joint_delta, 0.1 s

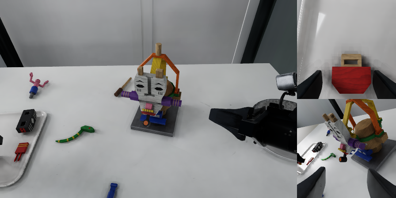R joints -9 71 -20 -76 -56 78, 278 -166 192, 66 69 -28, 50 -69 -52, 50. L joints 25 101 -46 -9 26 15, 300 417 22, 23 7 -97, 30 -96 0, 65. Camera -2 -21 470, 76 1 -65, 0 -100 -1

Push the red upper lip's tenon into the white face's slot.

R500500500500500500501 L497499510491489510501
